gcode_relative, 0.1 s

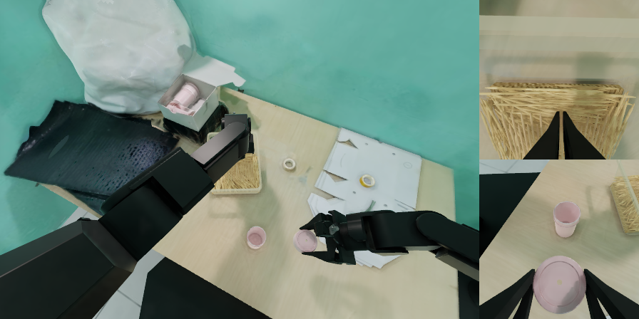R 301 -132 115, 3 70 -71, 100 -4 0, 52. L 568 34 42, 0 1 -100, 4 -100 -1, 4. Base. Camera 218 27 645, 50 0 -87, 0 -100 0

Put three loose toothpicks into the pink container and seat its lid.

T1 G91 G1 X0.0 Y0.0 Z0.0 A0.0 B0.0 C0.0 S36.4
T2 G91 G1 X-12.8 Y-1.8 Z-0.7 A0.4 B1.7 C-0.5 S2.1
